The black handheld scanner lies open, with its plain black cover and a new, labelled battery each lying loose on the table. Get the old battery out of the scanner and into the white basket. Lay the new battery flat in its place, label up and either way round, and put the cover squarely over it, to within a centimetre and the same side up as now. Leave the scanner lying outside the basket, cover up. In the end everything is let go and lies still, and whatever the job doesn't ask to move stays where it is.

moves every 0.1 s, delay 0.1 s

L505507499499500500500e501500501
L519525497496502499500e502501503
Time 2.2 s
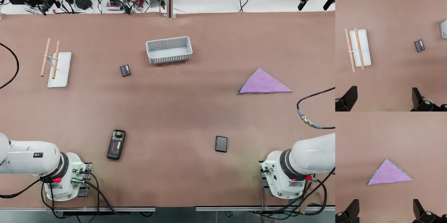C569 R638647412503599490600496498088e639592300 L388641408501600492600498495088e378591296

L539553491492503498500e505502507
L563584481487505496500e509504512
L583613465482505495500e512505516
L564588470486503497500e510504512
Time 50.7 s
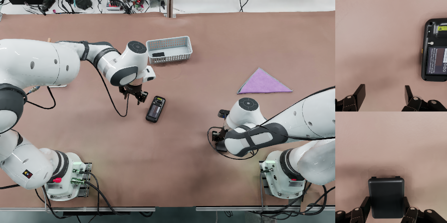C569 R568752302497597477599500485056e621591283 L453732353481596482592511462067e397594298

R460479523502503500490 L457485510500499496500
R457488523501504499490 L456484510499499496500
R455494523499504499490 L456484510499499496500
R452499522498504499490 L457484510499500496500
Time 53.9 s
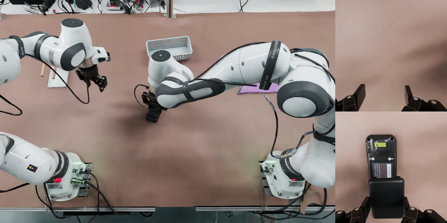C569 R483738342490597477594502467056e591619318 L412719363492597479594500465067e379588283

R493531514503502496490 L500502501
R495530514503501496490 L500502501
R497528513503501496490
R499526512503501496490
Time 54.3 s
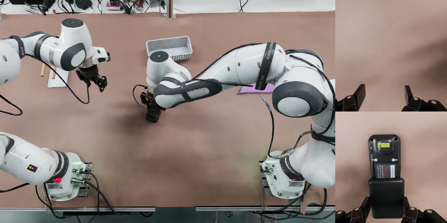C569 R482739343490597477594502466056e589621319 L412719363492597478594500465067e379588283

R500524512504501496490
R501523511504501496490
R501523511504501496490
R500521508502501497490
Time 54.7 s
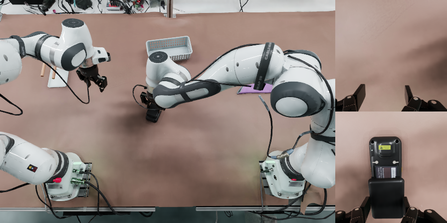C569 R482742344491597479594501466056e588622319 L412719363492597478594500465067e379588283

R498516505
R498509503
R499502502
R500497501
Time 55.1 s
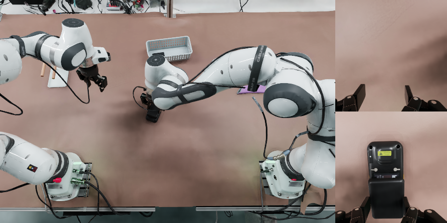C569 R481747346493598480594500466056e586626320 L412719363492597478594500465067e379588283

R501495500
R502496499
R503497498
R503497498
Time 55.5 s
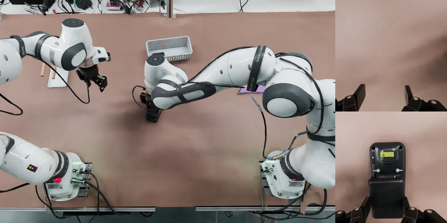C569 R481746346493598480594500465056e586626320 L412719363492597478594500465067e379588283

R503497498
R503497498
R503498498
R503499498
R503500498
R503501498
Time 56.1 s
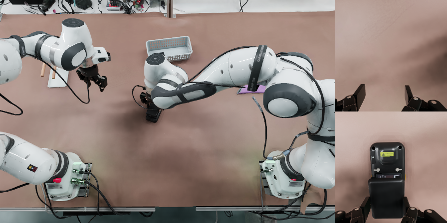C569 R481745346493598480594500466056e586625320 L412719363492597478594500465067e379588283

R502501498
hold
hold
hold
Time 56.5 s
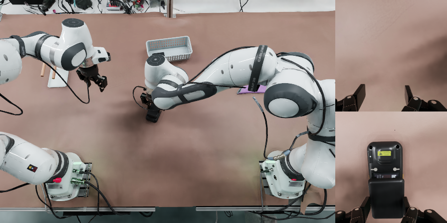C569 R482746345493598480594499466056e586625320 L412719363492597478594500465067e379588283

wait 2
R497506501
R496512502
R495516502
R495520502
R495520503
R495519503
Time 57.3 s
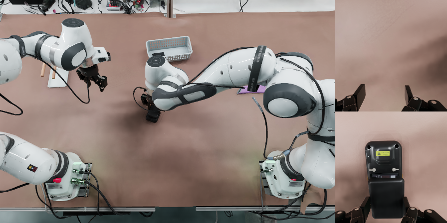C569 R482748345493598480594499465056e586626320 L412719363492597478594500465067e379588283

R495514504
R494510504
R494508504
R494507504
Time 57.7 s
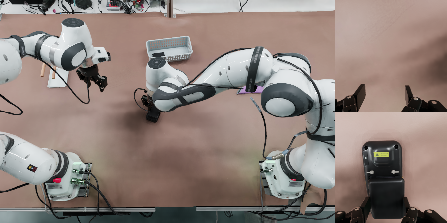C569 R482750345493598479594499465056e585627321 L412719363492597478594500465067e379588283

R494507504
R494507504
R494506504501500501520
R495505503501500501520
R495503503501500500520
R496501502500500500515
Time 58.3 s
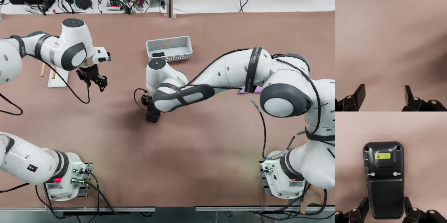C569 R481752345492598480594500465074e585628321 L412719363492597478594500465067e379588283

R498499501
hold
R502499500
R502499499
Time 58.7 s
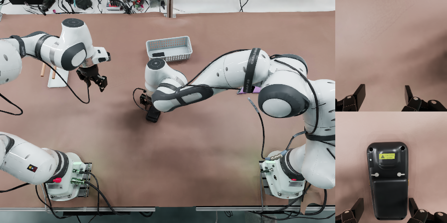C569 R480752346492598480594501465076e584629321 L412719363492597478594500465067e379588283

R502499499
R502499499
R502499499
R502499499
R501492499
R501485499
R501471499
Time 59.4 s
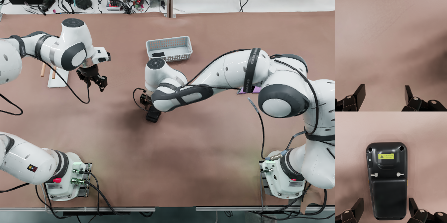C569 R481752346492598480594500465076e584628321 L412719363492597478594500465067e379588283

R502459498
R502449497
R503444495
R503447493
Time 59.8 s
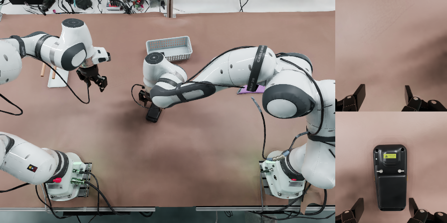C569 R480742348493598482594500466076e586625319 L412719363492597478594500465067e379588283

R503451492
R503468491497501501500
R502482491496501502500
R501492491496501502500
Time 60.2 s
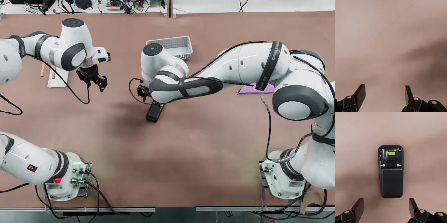C569 R481729348494599484594500466076e589619316 L412719363492597478594500465067e379588283

R501497490496501502500
R501498490496501502500
R501498490496501502500
R502498492496501502500
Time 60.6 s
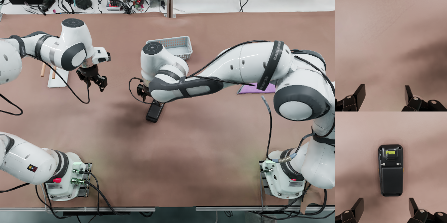C569 R480729347493598482594500465076e589619316 L412719363492597478594500465067e379588283

R502498495
R502498498
R502498499
R501498499
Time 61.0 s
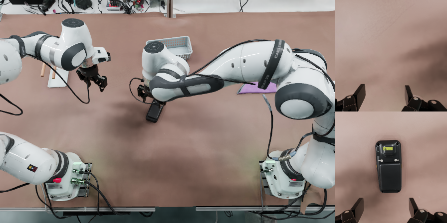C569 R481729346493598479593499464076e590619317 L412719363492597478594500465067e379588283

hold
hold
hold
R499501501
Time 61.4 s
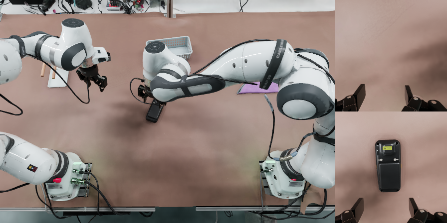C569 R481728345492598480594500465076e590618317 L412719363492597478594500465067e379588283

R499501501
hold
hold
hold
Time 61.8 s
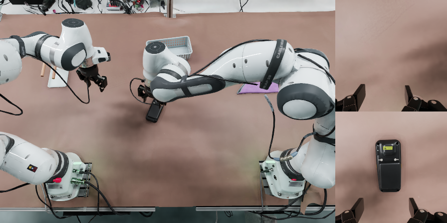C569 R481728345492598480594500465076e590618316 L412719363492597478594500465067e379588283

hold
hold
hold
hold
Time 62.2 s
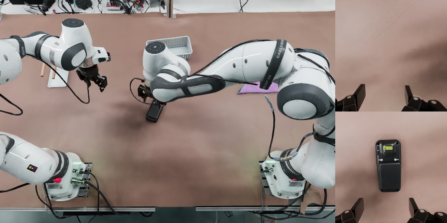C569 R481728345492598480594500465076e590618316 L412719363492597478594500465067e379588283

hold
hold
hold
hold
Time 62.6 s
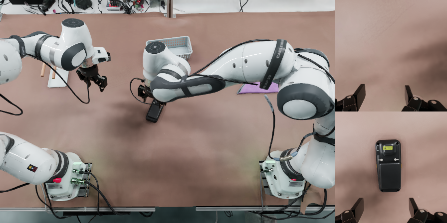C569 R481728345492598480594500465076e590618316 L412719363492597478594500465067e379588283

hold
hold
hold
